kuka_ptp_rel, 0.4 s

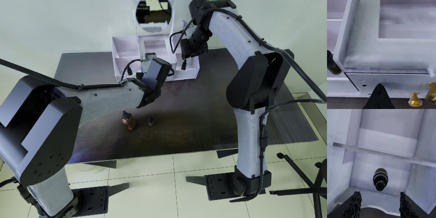R joints 10 140 137 -68 -1 -4, 541 -175 120, 33 9 -94, 24 -97 -1, 41. L joints -41 119 76 3 -38 -26, 466 10 100, 86 7 -51, 6 -100 -2, 0. Camera 55 1 568, 44 -8 -90, -9 -99 4

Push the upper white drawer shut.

R: GRIP(42.3)
L: PTP_REL {A1 -0.05, A2 0.28, A3 0.66, A4 -0.66, A5 -0.28, A6 -0.40}
L: GRIP(0.4)
